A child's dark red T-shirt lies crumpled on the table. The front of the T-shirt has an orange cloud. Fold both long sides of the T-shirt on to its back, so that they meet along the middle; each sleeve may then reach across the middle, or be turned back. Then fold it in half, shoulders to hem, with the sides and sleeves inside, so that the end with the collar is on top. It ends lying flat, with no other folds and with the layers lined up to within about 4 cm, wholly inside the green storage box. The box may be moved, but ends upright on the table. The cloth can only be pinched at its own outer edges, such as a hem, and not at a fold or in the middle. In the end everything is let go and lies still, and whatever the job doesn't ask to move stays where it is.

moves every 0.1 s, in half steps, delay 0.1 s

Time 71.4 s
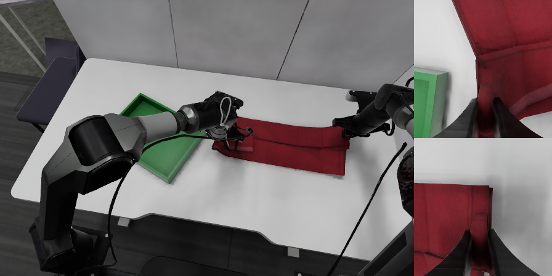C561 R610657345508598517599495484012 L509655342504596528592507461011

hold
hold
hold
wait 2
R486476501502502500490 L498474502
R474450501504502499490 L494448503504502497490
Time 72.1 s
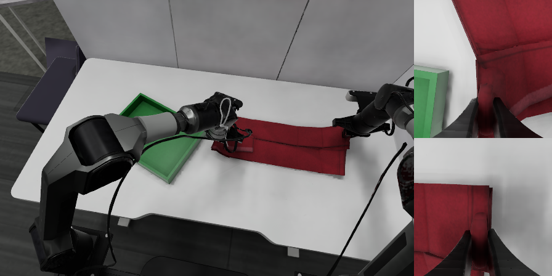C561 R610657345508598517599495484012 L509656342504596528592508462011

R458418502508504501490 L489416506506504499490
R448398504508504501490 L483394507506504499490
R433398502509506502490 L464394513506506499490
R419408501509508506490 L444402518504508499490
R404426499510512510490 L417422526502508500490
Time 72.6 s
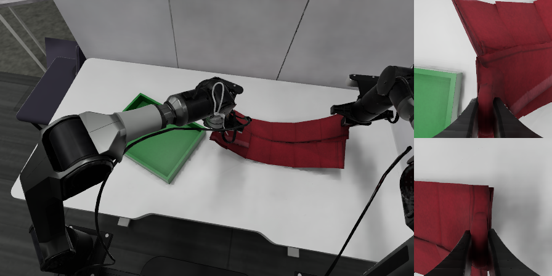C561 R599640346509597521598495483012 L507638343508594532591507459011

R392438498511514514490 L394440532498508502490
R384450499511514516490 L382456530497510505490
R377460496510514519490 L380462531494512503490
R375478493505514517490 L377474529496512503490
R372492491501516518490 L377484529496514503490
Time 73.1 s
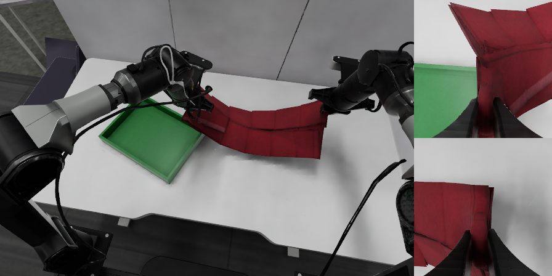C561 R577626347504595530597503477012 L486625350510594533588507454011

R370504492499516516490 L378496531498514502490
R371510494499516516490 L380500534500514502490
R373512493499516514490 L381500536500514500490
R373512495501514514490 L381500536500514500490
R374514499500514512490 L381498536502514500490
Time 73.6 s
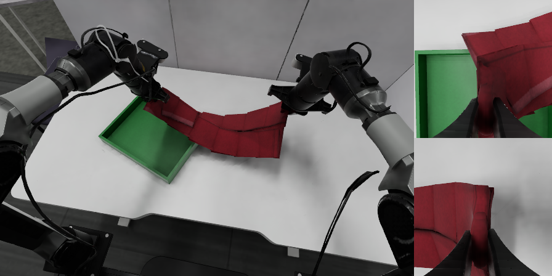C561 R550625345497595530594513468012 L460624356511595530584507447011

R375514505502514512490 L381498536502516500490
R373512507503516514490 L381498536502516500490
R373512507503516514490 L383498536502516500490
R373514507502516512490 L383498536502514500490
R375516505502514512490 L383500538500514500490
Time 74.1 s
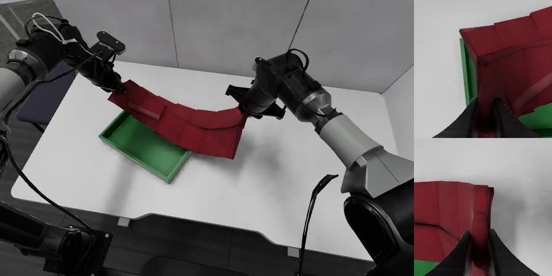C561 R523626345492594532590521461012 L435624364514594530579508439011

R381534504501514508490 L390504535500514500490
R388550500501514504490 L396506533502514502490
R397570503502514498490 L406506530505514503490
R401584504503514493490 L410506529505512503490
R407592505501514494490 L416506528505510503490
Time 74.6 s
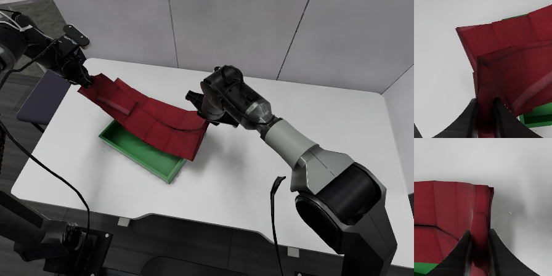C561 R499634344493594534586523454012 L412624370514594532574512434011

R413598504501512494490 L419506525505510503490
R432608505495508493490 L437510520502508502490
R447618502491506494490 L450512517502508500490
R470612502488504492490 L470512512500506498490
R486604499488504492490 L481512510
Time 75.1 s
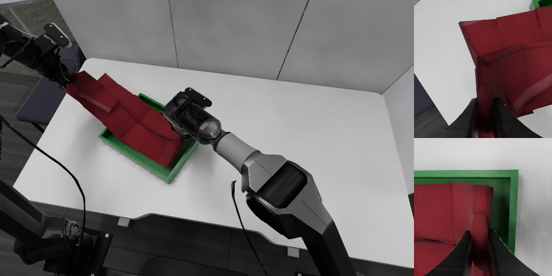C561 R483654345498594534584519450012 L398626375512593534570516430011

R495580497490504492490 L491510506
R499562496493502493490 L497508505
R499538496495502497490 L497504505
R499522496 L499504504
R502514498 L498504502
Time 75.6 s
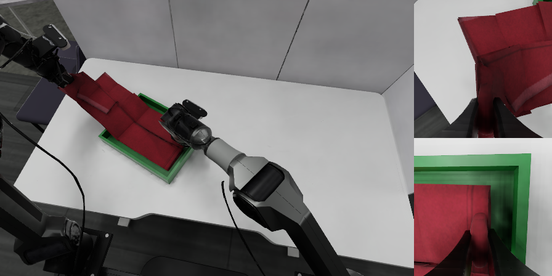C561 R482667345503596529585513448012 L397627375513593533569516429011

R502512498 L499502504
R501512496 L498502502
R501512496
R502510498
R502510498
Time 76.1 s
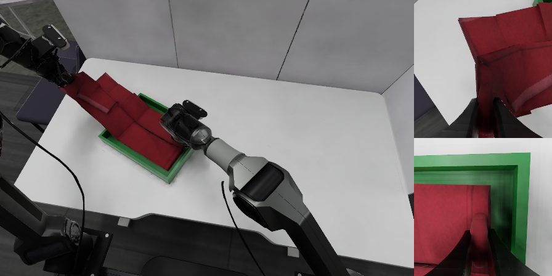C561 R482667345503596529584513448012 L397628375514593533569515429011

R502506498
hold
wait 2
R500500498500500498515
R500500498500500498515
R500500500500500500512
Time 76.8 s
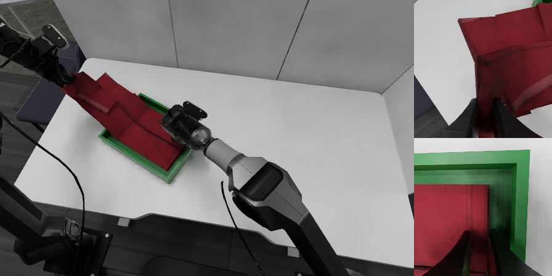C561 R482668344503596528584513448019 L397628375514593533569515429011

hold
hold
hold
hold
R504478499499502504500 L516494489505494507490
R506456499498504509500 L534486477508488513490
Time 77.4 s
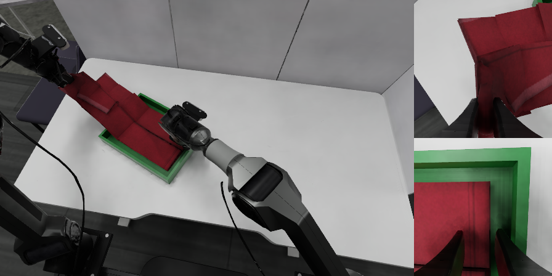C561 R482668344503596528584513448025 L397628375514593533569515429011

R516430497500504510500 L556478463515478524490
R526412497500504512500 L574468458518474529490
R553418502505500503500 L579466455520472533490
R574430505509496496500 L576466451522474532490
R588442502512494490500 L576472451524478532490
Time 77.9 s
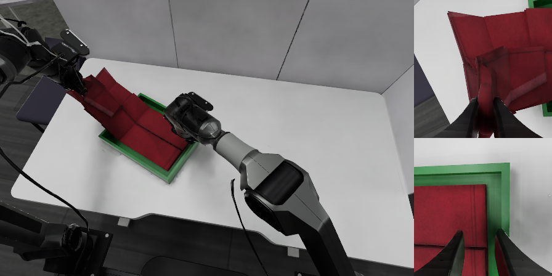C561 R485656344499596529583517446025 L408624367496592539574529439011

R592446501516490487500 L578474449526484530490
R593448497516488487500 L578486451526490528490
R593448495516488487500 L580496449524492528490
R594452489516486487500 L578508447521494527490
R592456483516486487500 L575514445521496527490
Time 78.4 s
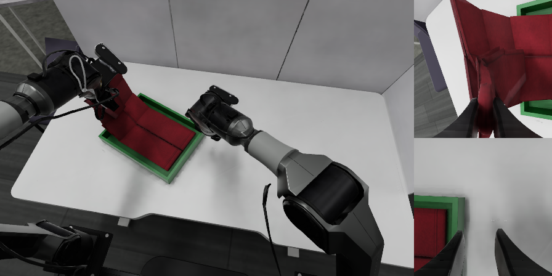C561 R505645341507593537587512453025 L427621356471581552569555453011

R591462475516484487500 L571522446520498523490
R590468469514484487500 L570530448520500521490
R589472463514484487500 L564546451517502515490
R590476461514482487500 L563560454514504512490
R587482455512482488500 L559568458512504508490
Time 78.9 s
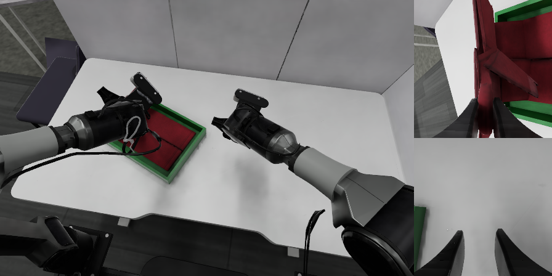C561 R524638334511589545592507462025 L443627345461569561560569460011

R583486452510480488500 L557570459512504508490
R579494445510480488500 L552576462509502506490
R577498441510480488500 L546580465509502506490
R565502447508482488500 L536574473507502507490
R554504453506484491500 L529566478507502505490
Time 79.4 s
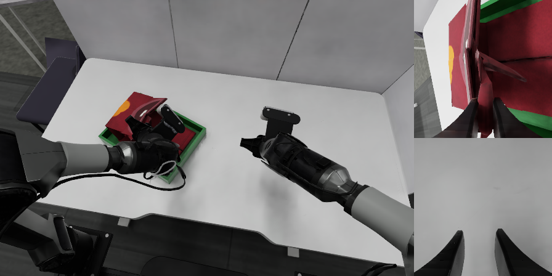C561 R541636323513585551597501474025 L454642337459565564557573462011

R539504466505486493500 L517550485505502503490
R530502474505490495500 L514540487
R516500487504494497500 L509524492
R509500494 L505514495
L501506496
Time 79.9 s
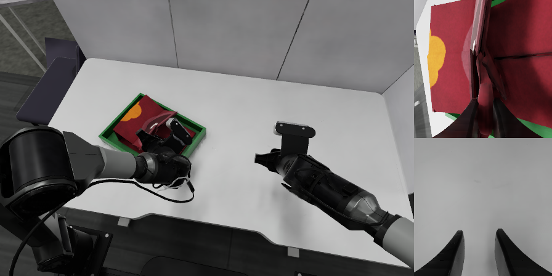C561 R548636316513583554598497481025 L457651335457563565556575464011

L502504498
L502504498
L501504496
L502504498
hold
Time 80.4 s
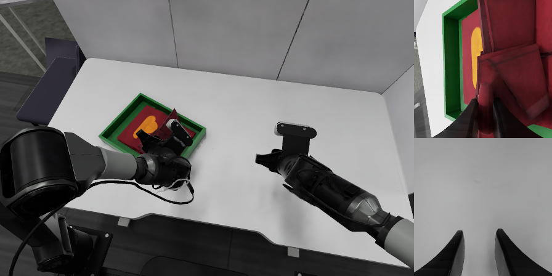C561 R548636316513583555598497481025 L458651335458562566555575464011

hold
hold
hold
hold
hold
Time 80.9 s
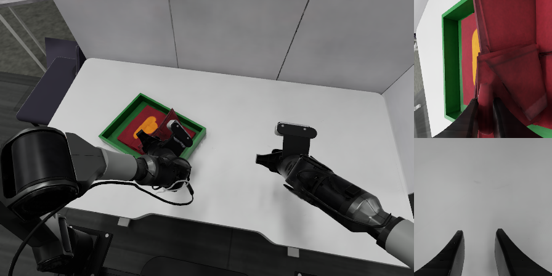C561 R548636316513583555598497481025 L458651335459562566555575464011

hold
L500500498500500500515
L500500498500500500515
L498500500500500500512
hold
hold
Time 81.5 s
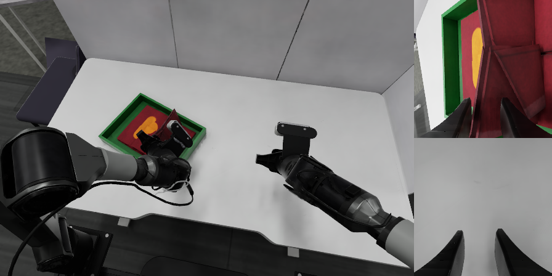C561 R548636316513583555598497481025 L458652335459562567555575464025

hold
hold
L522494486501514504500
L546488471499528508500
L547466469493526497500
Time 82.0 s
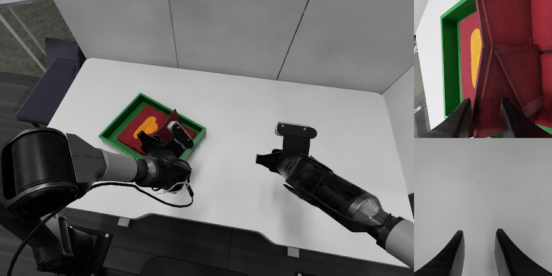C561 R548636316513583555598497481025 L459652333461562568553576462025

L536442475485514486500
L517420485478498469500
L510412490472488458500
L506412497471484454500
L502414500473484454500
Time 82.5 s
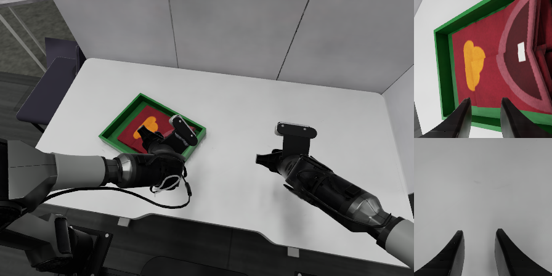C561 R548636316513583555598497481025 L464640329474574562561562451025

L504430499481490461500
L508442499486494468500
L510464500494498479500
L511476502498500488500
L509484502499500492500
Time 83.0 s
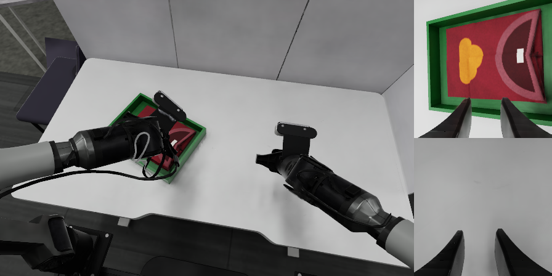C561 R548636316513583555598497481025 L464629329485585551575543451025

L507486503
L507486503
L507486505
L507488503
L502494502
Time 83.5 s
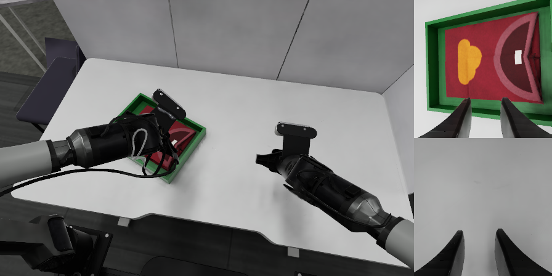C561 R548636316513583555598497481025 L465628329487585550576541450025

hold
hold
hold
hold
hold
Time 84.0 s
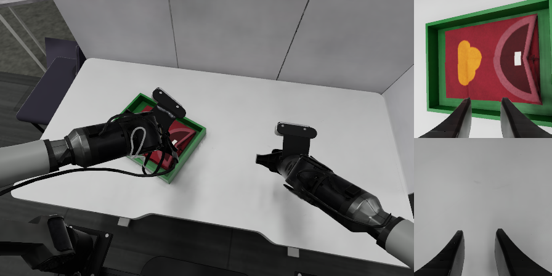C561 R548636316513583555598497481025 L465628329487585550577541450025

hold
hold
hold
hold
hold
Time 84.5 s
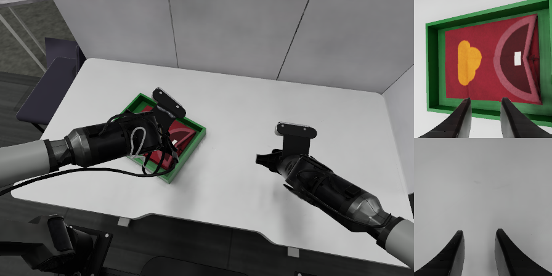C561 R548636316513583555598497481025 L465628329487585550577541450025

hold
hold
hold
hold
hold
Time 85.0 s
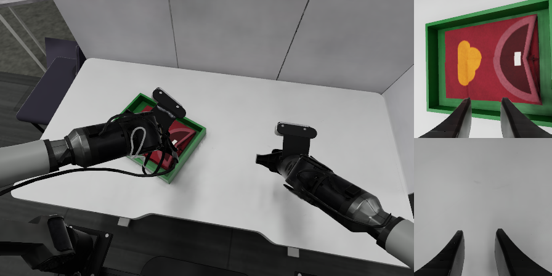C561 R548636316513583555598497481025 L465628329487585550577541450025

done
